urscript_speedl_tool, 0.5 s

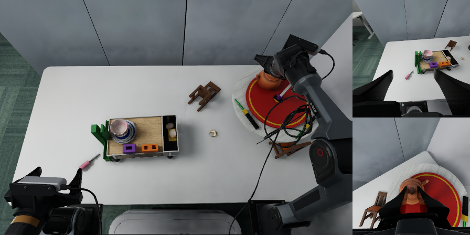R 350 620 461, 28 84 47, 86 -1 -51, 23. L -292 571 102, 1 54 84, 100 4 -3, 100. Camera 837, 1 91 41, 100 -1 0

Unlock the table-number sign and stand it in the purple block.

speedl(in_tool([-0.015, 0.008, -0.061, -0.01, -0.01, 0.00]), a=5) # right
rq_move(195) # right
speedl(in_tool([0.105, 0.029, 0.016, -0.17, 0.07, 0.10]), a=5) # left
rq_move(143) # left
